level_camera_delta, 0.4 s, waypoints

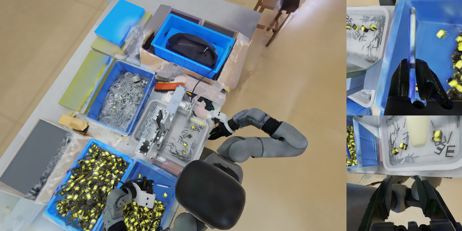R 172 740 109, -66 68 -31, 37 66 66, 34. L -92 741 -94, 56 81 16, -22 34 -91, 10. Camera 853, 0 96 27, 100 0 0

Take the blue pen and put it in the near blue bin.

R524516540516511485501 L498537497496504498490
